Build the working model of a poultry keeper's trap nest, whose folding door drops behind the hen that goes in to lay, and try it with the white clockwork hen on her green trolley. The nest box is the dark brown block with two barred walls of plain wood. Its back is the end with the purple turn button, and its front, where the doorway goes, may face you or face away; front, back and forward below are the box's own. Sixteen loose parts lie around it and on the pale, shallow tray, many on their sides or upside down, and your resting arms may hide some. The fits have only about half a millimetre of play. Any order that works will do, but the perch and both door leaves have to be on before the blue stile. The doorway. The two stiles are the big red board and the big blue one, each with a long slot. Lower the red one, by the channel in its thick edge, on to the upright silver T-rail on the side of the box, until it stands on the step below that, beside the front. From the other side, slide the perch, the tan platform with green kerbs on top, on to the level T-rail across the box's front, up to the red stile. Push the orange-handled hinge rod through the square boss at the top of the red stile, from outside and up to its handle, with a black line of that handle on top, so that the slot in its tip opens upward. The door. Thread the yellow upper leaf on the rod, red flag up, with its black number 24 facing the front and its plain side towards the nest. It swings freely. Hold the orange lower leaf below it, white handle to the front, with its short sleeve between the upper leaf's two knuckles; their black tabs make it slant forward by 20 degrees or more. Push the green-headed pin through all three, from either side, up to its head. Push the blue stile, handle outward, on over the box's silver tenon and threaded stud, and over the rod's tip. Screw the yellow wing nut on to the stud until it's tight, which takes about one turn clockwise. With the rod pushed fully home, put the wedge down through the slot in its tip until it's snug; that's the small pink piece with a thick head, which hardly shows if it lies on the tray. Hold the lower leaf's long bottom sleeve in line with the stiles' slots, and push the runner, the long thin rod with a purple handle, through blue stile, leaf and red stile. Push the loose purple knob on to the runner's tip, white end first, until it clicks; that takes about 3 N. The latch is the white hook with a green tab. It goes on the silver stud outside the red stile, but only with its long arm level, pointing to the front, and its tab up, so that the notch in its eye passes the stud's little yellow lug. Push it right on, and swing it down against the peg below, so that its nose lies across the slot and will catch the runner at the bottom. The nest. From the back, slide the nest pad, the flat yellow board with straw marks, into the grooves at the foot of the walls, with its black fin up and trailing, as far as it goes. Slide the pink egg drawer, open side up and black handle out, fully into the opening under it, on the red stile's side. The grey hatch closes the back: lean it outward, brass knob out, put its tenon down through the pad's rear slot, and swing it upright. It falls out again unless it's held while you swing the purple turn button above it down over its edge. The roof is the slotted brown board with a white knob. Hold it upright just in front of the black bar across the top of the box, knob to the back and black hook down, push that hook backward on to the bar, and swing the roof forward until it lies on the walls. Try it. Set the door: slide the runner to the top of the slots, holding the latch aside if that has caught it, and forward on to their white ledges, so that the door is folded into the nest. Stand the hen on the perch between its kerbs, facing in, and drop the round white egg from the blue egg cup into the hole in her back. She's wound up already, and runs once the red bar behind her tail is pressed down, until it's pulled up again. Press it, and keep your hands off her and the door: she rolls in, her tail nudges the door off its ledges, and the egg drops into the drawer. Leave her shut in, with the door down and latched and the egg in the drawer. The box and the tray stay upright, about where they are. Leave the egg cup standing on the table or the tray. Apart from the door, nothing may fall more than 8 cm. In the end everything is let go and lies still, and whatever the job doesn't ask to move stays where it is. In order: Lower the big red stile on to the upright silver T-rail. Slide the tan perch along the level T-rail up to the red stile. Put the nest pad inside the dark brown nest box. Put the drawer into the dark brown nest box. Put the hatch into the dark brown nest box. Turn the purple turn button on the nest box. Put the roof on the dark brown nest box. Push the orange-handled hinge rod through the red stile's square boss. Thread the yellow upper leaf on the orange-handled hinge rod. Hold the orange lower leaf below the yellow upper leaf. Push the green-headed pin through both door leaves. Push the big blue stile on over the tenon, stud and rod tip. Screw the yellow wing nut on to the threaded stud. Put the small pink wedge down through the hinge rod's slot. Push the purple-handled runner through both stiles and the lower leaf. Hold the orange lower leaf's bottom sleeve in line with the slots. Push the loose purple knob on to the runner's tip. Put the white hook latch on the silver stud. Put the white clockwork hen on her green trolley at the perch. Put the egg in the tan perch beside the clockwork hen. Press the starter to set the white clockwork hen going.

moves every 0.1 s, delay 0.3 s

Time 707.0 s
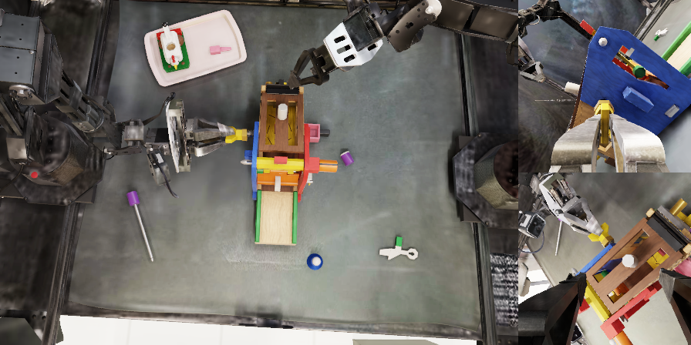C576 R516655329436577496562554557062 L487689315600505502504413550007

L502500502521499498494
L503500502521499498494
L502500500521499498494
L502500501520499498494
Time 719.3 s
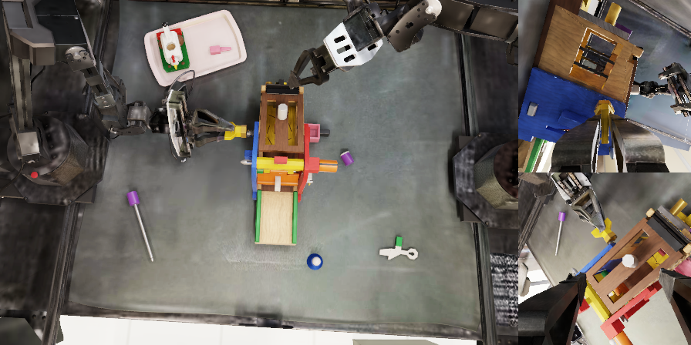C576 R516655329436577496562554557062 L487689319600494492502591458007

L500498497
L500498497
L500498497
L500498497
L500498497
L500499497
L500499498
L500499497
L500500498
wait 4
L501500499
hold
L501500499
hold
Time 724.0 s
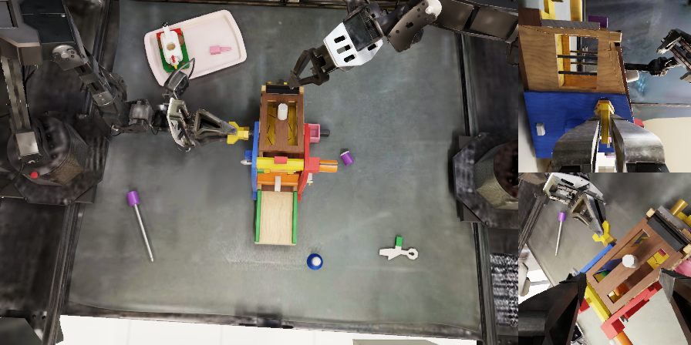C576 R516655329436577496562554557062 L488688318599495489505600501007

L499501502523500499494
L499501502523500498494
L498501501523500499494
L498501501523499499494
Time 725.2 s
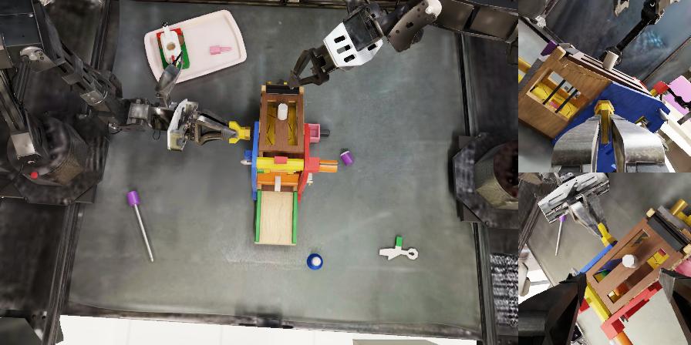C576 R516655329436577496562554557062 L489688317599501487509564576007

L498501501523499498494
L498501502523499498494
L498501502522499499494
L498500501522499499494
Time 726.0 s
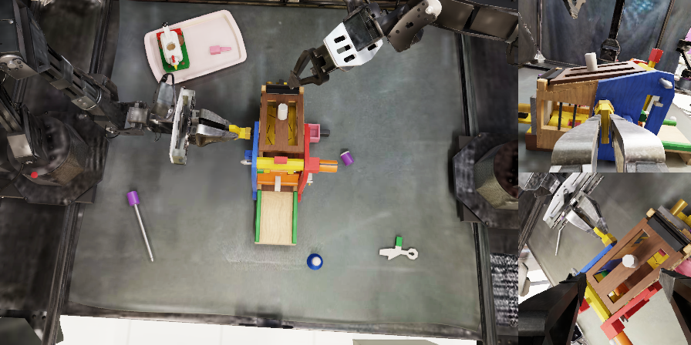C576 R516655329436577496562554557062 L489688316599506490510512599007

L498501502
L498501501
L498501501
L498501502
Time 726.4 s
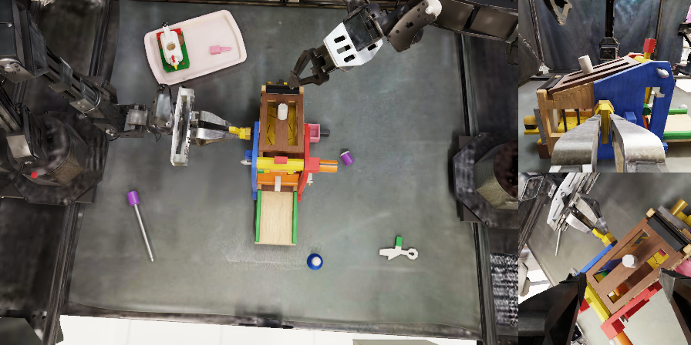C576 R516655329436577496562554557062 L489688316599506491509500600007

L498501502
L498501502
L498501502
L498500502
L498500502
L498501501
L498501502
L498500501
L498500501
L498500501
L497501502
L498500502
L498500502
L498500501
L498501502
L498501502
L498500502
L498500502
L498500501
L498500502509500499494
L498501502517500498494
L498501501521499498494
L499500501522499498494
L499500502522499498494
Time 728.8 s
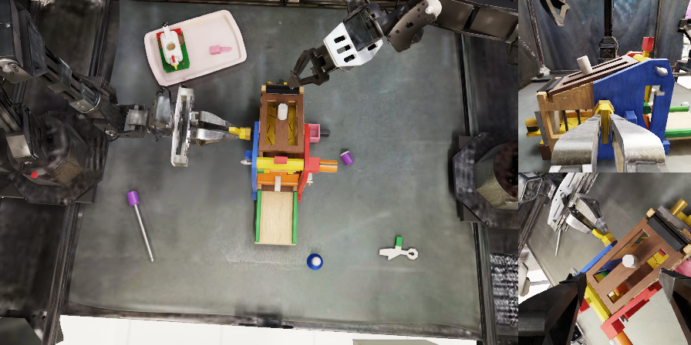C576 R516655329436577496562554557062 L489688316599507491510490599007

L499501502522499498494
L499501502522499498494
L499500501522499498494
L499500502522499498494
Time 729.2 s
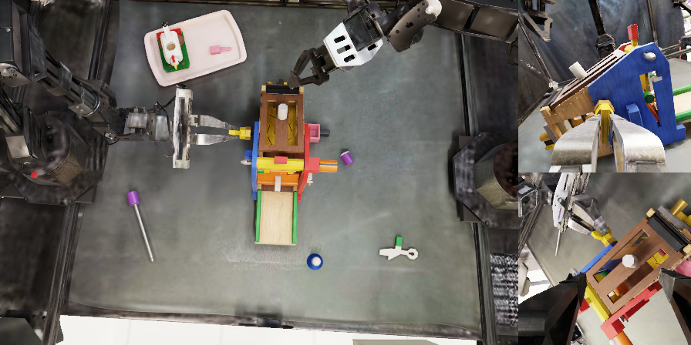C576 R516655329436577496562554557062 L489688316599508493509463592007

L499500502522499497494
L499500502522499497494
L499500501521499497494
L499500502521498497494
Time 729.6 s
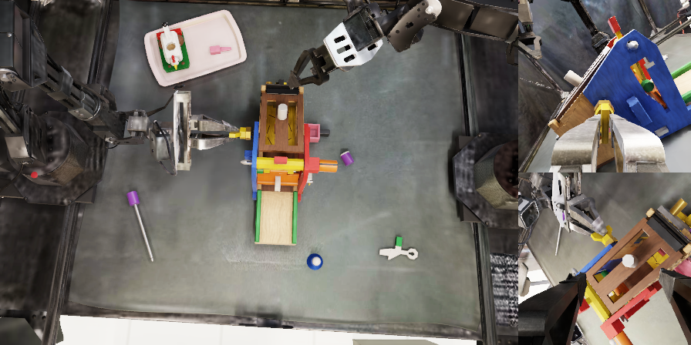C576 R516655329436577496562554557062 L489688316600508496509438578007

L499500502522499497494
L499500501522499497494
L499501502522499498494
L499501502521499498494
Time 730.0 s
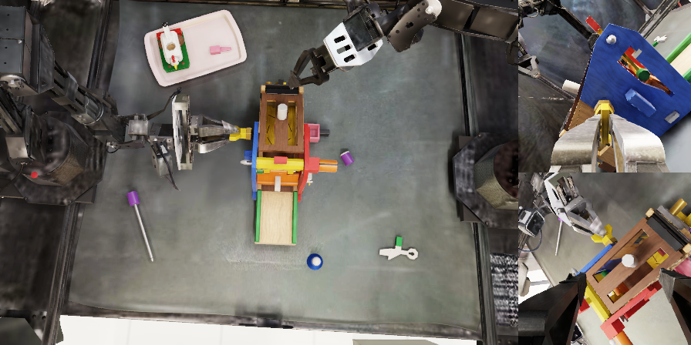C576 R516655329436577496562554557062 L489689316600507498507418557007

L499500502521499497494
L500500502521499497494
L500500502522499497494
L500501502522499497494
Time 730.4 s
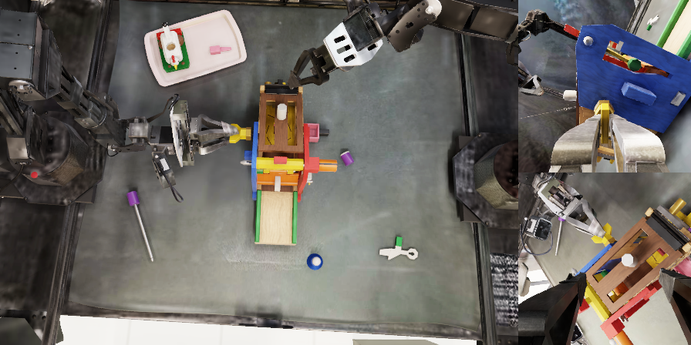C576 R516655329436577496562554557062 L489689316600506500506405532007

L500500502521499497494
L500500502521499497494
L501500502521499497494
L500500502522499497494
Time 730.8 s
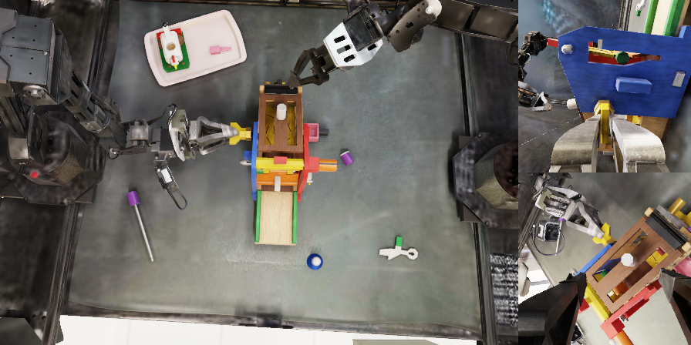C576 R516655329436577496562554557062 L489689316600504502504400503007

L501500501522499497494
L501500502521499497494
L501500502521499497494
L501499502513499498494
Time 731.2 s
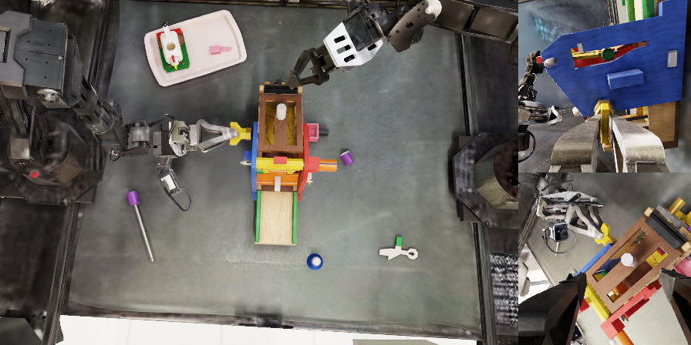C576 R516655329436577496562554557062 L489689316600502503503403475007

L500499503505499498494
L500500503
L500500502
L501500502
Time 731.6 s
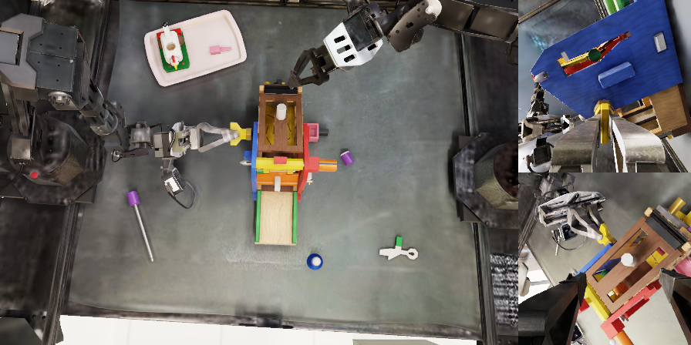C576 R516655329436577496562554557062 L489690316600501504502410457007

L500500502
hold
L500499502
hold
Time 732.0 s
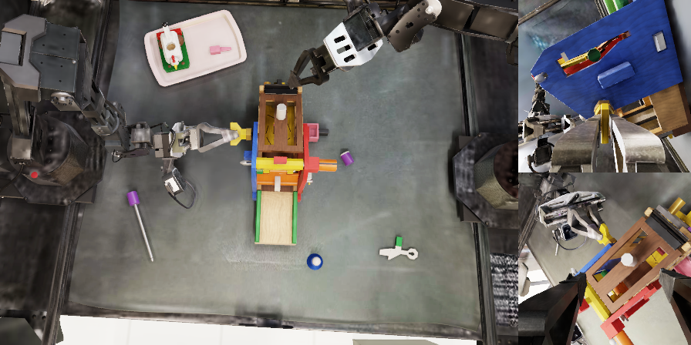C576 R516655329436577496562554557062 L489690316600500504502410457007

hold
L500500502
hold
L500500502499500500540
L500501502499500500540
L500502502477500500540
L500502503455499500519
L500502502442499501506
L500501500440500500500
L500501499440501501500
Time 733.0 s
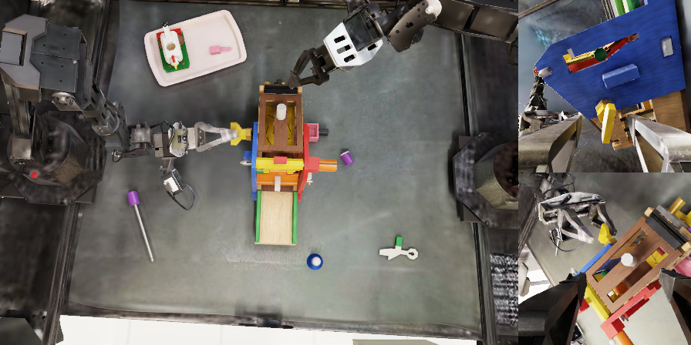C576 R516655329436577496562554557062 L490689317600499504500402482055

L499503500440501501500
L499502500440500501500
L498502500440500501500
L498503499440501502500
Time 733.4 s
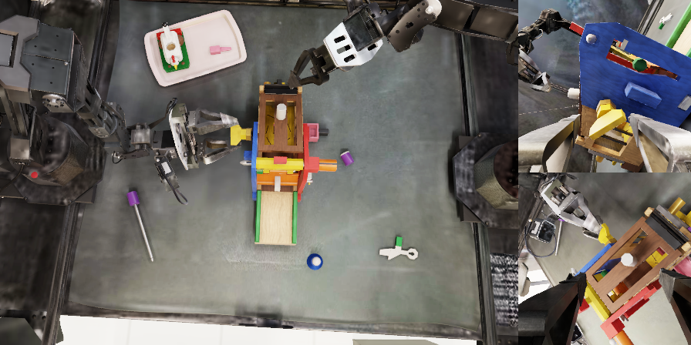C576 R516655329436577496562554557062 L490689316600498504496418557055

L497503500440501502500
L496505502440500502500
L497504503440500502500
L496504503441500502500
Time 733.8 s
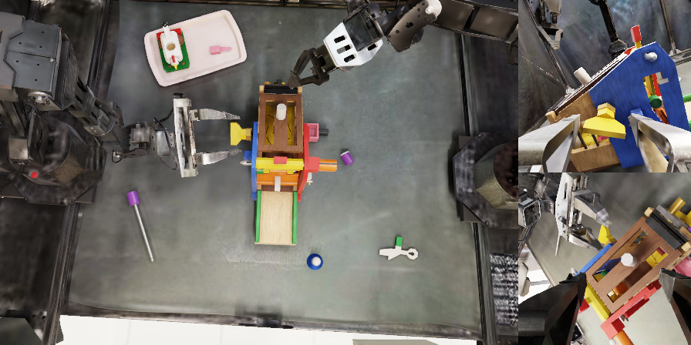C576 R516655329436577496562554557062 L491687315600498503496483598055

L496504503441500502500
L496504504441500502500
L496504503441500502500
L496504504464499502500
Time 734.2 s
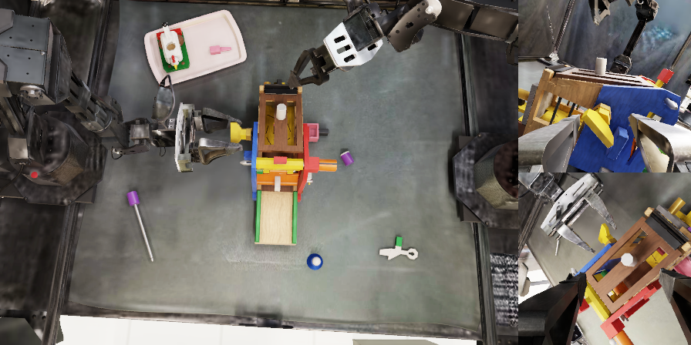C576 R516655329436577496562554557062 L491687316600497504499558581055

L497505502486500502500
L497506502498500503500
L497506503
L496506503
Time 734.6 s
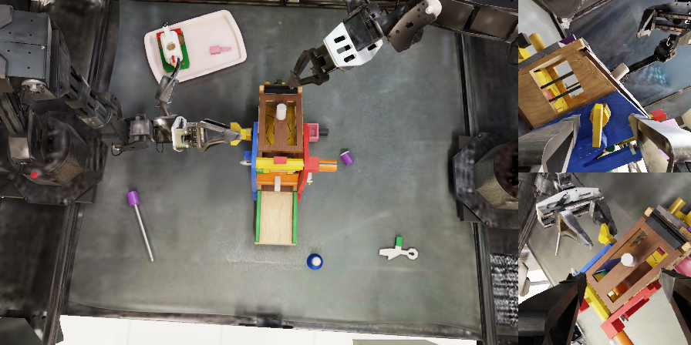C576 R516655329436577496562554557062 L491686316600497504501591543055

L496505503
L496504503
L497504502
L497504503
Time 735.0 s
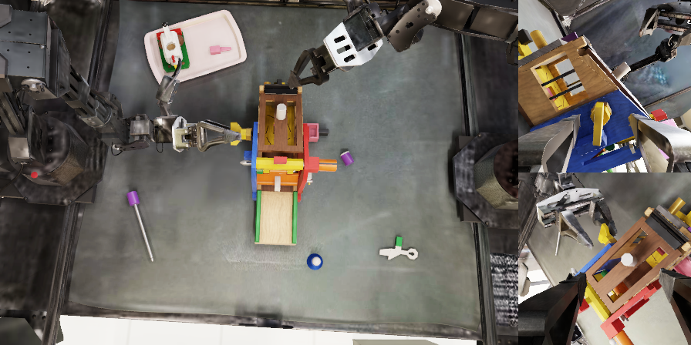C576 R516655329436577496562554557062 L491687316600498503500591542055

L497504503
L496505503
L496505503
L496504503
L496505502
L497504502
L497504502
L496505503
L496504503
L496505502
L497504502
L497504502
L496505502
L496505503
L496505503
L497504503
L496505503502501501500
L495507503503503502500
L495508504505504502475
L494510503505505503475
L495509502504503503485
L496509502502501503500
L497508501
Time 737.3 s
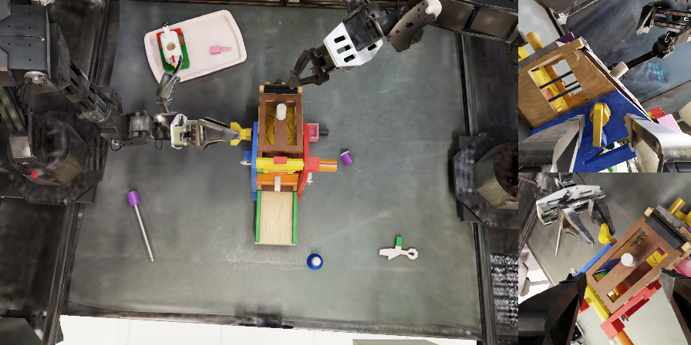C576 R516655329436577496562554557062 L490687317600497498503589546032

L497508501
L497507501
L497508501
L497508502
